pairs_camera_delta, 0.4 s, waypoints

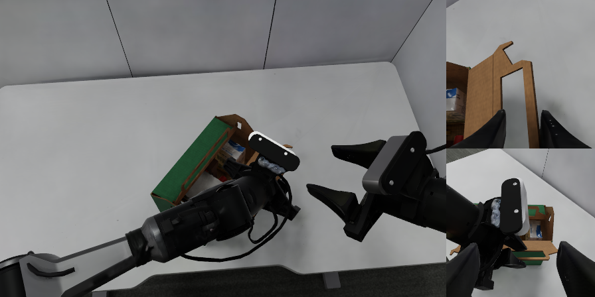R 144 31 478, -68 -24 69, 58 -75 31, 60. L 90 57 645, 41 -10 91, 77 58 -28, 26. Camera 845, 0 -45 -89

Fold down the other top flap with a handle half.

R: rotation rx=+0.0 ry=+0.1 rz=+0.0 | L: position x=-22 y=-20 z=-5 rotation rx=+0.2 ry=-1.5 rz=-4.6 grip=-8
